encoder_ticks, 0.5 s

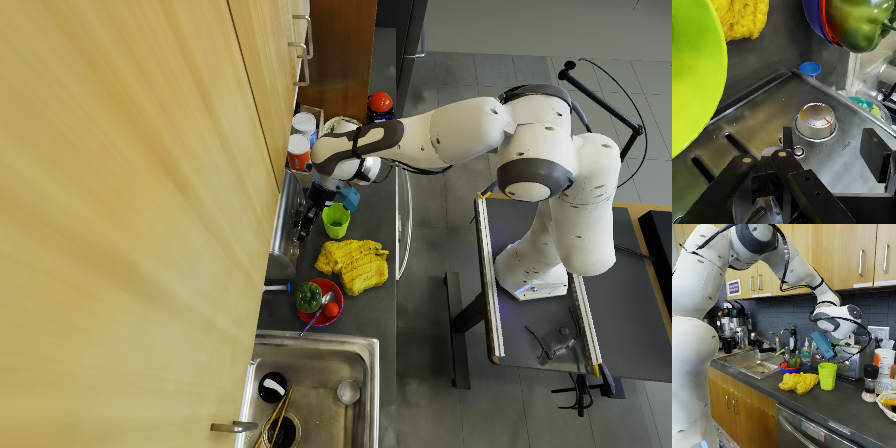R joints 4 25 -19 -113 73 126 -52, 658 -20 265, 37 63 -69, 10 71 70, 52. Camera 532 422 1226, 3 -45 -89, -100 -6 -1
2092,2333,1827,764,2884,3479,1459,52

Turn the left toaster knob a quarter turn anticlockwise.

2097,2358,1842,776,2903,3495,1452,52
